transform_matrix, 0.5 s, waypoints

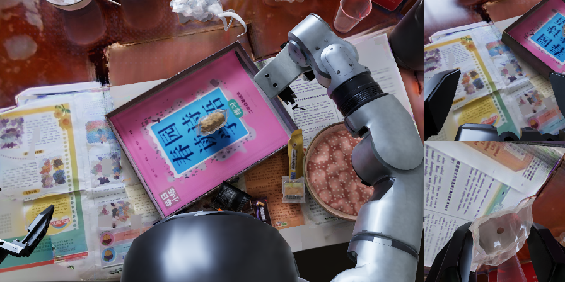R 385 -176 75, 19 -15 -97, 83 55 8, 42. L 154 278 179, 75 -33 -58, -36 -93 7, 82. Camera 111 7 713, 21 -1 -98, -6 -100 0
right matrix: -0.518 0.835 0.189 0.385 0.825 0.545 -0.149 -0.176 -0.228 0.079 -0.971 0.075; gripper: 0.042
left matrix: 0.563 -0.355 0.746 0.154 -0.150 -0.932 -0.331 0.278 0.813 0.074 -0.578 0.179; gripper: 0.082

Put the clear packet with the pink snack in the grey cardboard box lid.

right matrix: -0.521 0.852 0.062 0.356 0.852 0.514 0.098 -0.072 0.051 0.104 -0.993 0.058; gripper: 0.036
left matrix: 0.563 -0.356 0.746 0.154 -0.151 -0.932 -0.330 0.278 0.813 0.074 -0.578 0.179
